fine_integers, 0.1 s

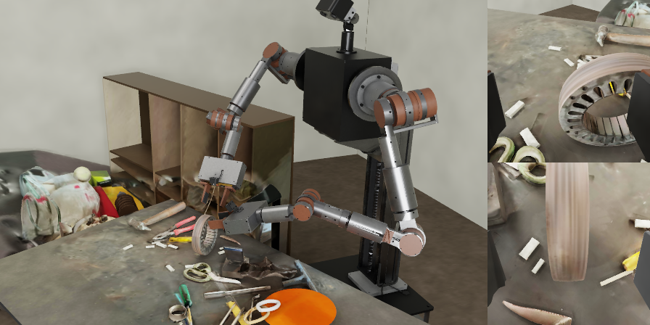R 473 84 157, 45 45 -77, 71 -71 0, 60. L 502 225 156, 67 -68 -30, -71 -70 0, 55. Camera 947 1675 898, -32 -88 -34, -94 34 0
47307,8447,15705,-25259,-10435,-9120,5990,50209,22504,15631,20474,-8527,15083,5531

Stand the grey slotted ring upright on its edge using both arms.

46360,7458,18678,-25283,-10512,-9132,6022,50214,22508,15639,20475,-8519,15080,5419
